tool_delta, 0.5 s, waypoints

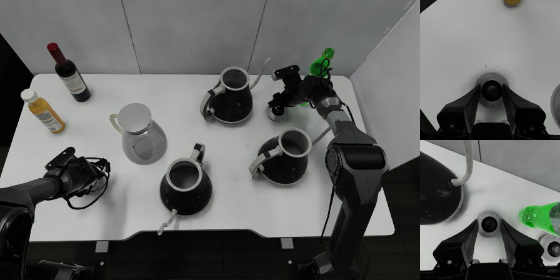R 269 776 542, -16 89 42, 92 -2 38, 43. L -334 816 267, -29 93 24, 64 0 77, 42. Camera 850, 4 89 45, 100 -4 0

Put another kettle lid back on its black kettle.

R497500501500500502499 L498499501499499499501
